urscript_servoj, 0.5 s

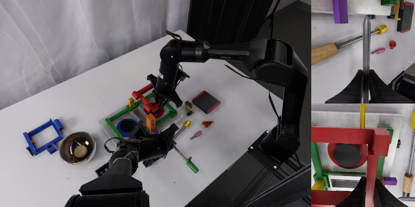R joints 23 115 -93 11 68 115, 346 -56 113, 0 18 -98, -100 -3 -1, 10. L joints -37 96 -40 -82 36 34, 211 5 81, 3 -71 -71, 2 -71 71, 8. Camera 0 227 697, 49 -37 -79, -60 -80 0
servoj([0.3979, 2.0046, -1.6290, 0.1885, 1.1955, 2.0026]) # right
rq_move(230) # right
servoj([-0.6463, 1.6729, -0.6929, -1.4272, 0.6256, 0.5916]) # left
rq_move(235) # left

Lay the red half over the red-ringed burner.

servoj([0.4338, 2.0262, -1.6324, 0.1877, 1.1661, 2.0328]) # right
rq_move(255) # right
rq_move(255) # left
